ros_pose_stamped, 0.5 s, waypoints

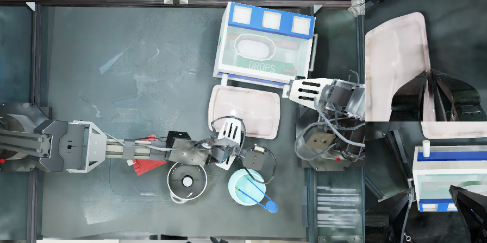R 121 -317 217, 27 -5 -96, 16 99 0, 49. L 6 -205 30, 19 -63 -75, -91 17 -37, 3. Camera 1 -1 861, 6 -3 -100, 0 -100 3
right_pose: {position: {x: 0.1211, y: -0.3169, z: 0.2169}, orientation: {x: 0.078, y: 0.988, z: -0.013, w: 0.136}}
right_gripper: {position: 0.0494}
left_pose: {position: {x: 0.0055, y: -0.2049, z: 0.0303}, orientation: {x: 0.550, y: -0.757, z: 0.332, w: 0.117}}
left_gripper: {position: 0.0034}

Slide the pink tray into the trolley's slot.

right_pose: {position: {x: 0.1211, y: -0.3169, z: 0.2169}, orientation: {x: 0.078, y: 0.987, z: -0.014, w: 0.136}}
right_gripper: {position: 0.0502}
left_pose: {position: {x: 0.0117, y: -0.2130, z: 0.0527}, orientation: {x: 0.551, y: -0.746, z: 0.351, w: 0.127}}
left_gripper: {position: 0.0000}
